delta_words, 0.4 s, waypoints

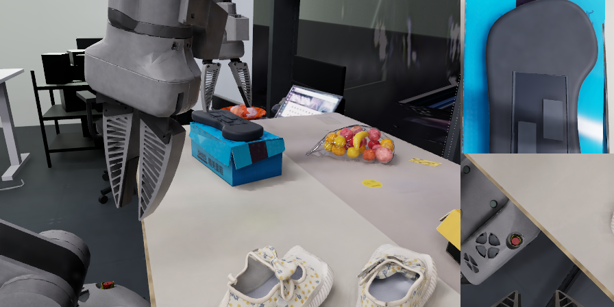R -100 182 347, -19 98 10, 85 21 -49, 23. L -6 207 898, 6 99 -13, -88 -1 -47, 109. Camera 358, 0 35 94, 100 0 0

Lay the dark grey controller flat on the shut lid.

R open 1 L left 4 up 76 away 13 tipaway 0 open 1
